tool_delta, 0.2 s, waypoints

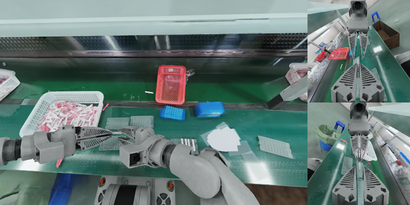R -149 475 148, -73 55 41, 4 -56 83, 26. L -200 473 149, 77 55 33, -4 56 -83, 6. Camera 611, -4 85 53, 100 4 0

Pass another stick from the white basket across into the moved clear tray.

R502501503500500500501 L500500500500500500494
